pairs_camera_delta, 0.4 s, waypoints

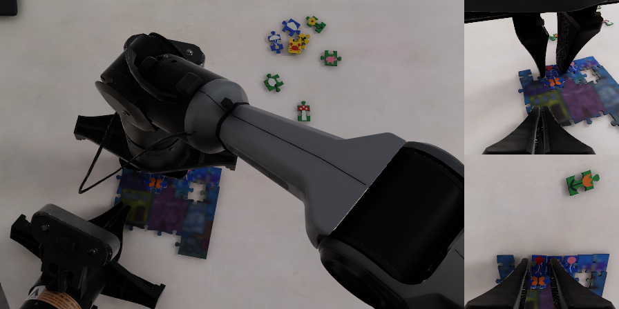R -78 9 850, -5 31 95, 98 20 -2, 19. L -121 66 835, 34 -58 74, 90 43 -8, 1. Camera 831, 6 -31 -95

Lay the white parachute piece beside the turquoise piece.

R: position x=+5 y=-12 z=-19 rotation rx=+0.4 ry=-0.8 rz=-1.2 grip=-1 | L: position x=-1 y=+2 z=+1 rotation rx=-0.5 ry=-0.3 rz=+0.3 grip=-1
